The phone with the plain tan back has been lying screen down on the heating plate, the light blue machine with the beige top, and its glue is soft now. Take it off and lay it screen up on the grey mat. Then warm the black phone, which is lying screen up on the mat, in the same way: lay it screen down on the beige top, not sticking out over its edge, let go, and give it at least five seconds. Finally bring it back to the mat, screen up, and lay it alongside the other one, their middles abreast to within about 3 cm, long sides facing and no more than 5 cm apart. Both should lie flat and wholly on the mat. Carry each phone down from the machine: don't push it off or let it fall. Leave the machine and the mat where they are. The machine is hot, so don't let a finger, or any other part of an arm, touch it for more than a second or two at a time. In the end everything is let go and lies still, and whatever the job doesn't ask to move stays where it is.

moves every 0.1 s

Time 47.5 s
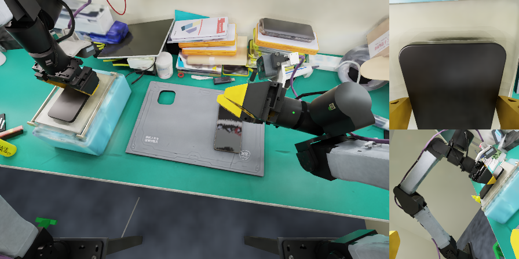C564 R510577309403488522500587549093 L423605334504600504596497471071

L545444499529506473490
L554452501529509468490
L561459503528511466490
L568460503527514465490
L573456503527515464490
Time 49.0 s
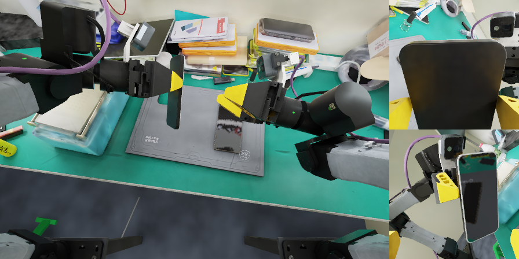C564 R510576309403488522500587549093 L490582321593533516536425444071

R493497505 L533467489493515470490
R490497508 L525466490495513472490
R490499509 L518466489499512476490
R489500507 L514468488501511479490
R491501505 L511471487504510484490
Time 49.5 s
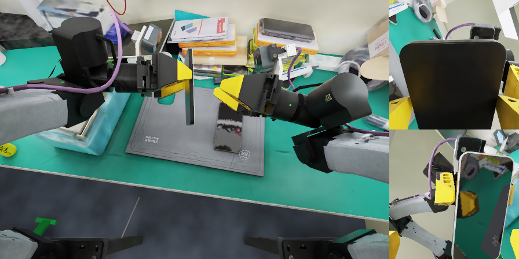C564 R508574312403488521500586550093 L496579321599511509514410458071

R492501504 L509474487506510487490
R494502503 L508478487508509491490
R495503502 L508482487509508493490
R496503502 L507486488509508494490
R496503502 L507487488509507495490
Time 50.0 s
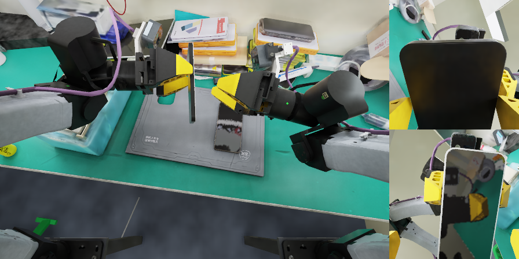C564 R507575313403488522500587549093 L497575320600504506506409459071

R497502501 L505489490509506496490
R498501501 L503491494508504497490
L501493497506502498490
L500496500504500499490
L500498501
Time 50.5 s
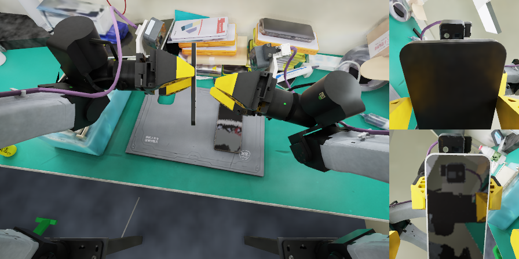C564 R506575313403488523501587549093 L498573318600501501501412453071

hold
hold
hold
R493501497
R486503495498500501500
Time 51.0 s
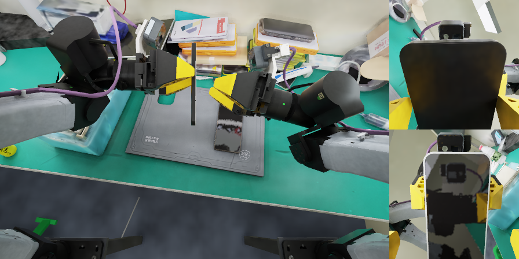C564 R505575312403488522501588548093 L498573318600501501501412452071

R483504494
R485504496
R489502499
R491502499
R493501500
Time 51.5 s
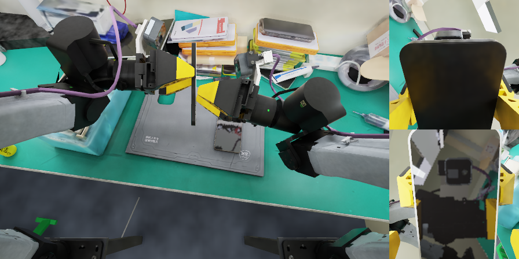C564 R499577310403488522500589547093 L498573318600501501501412452071

R494501499
R495501500
R495501499
R497500500
hold
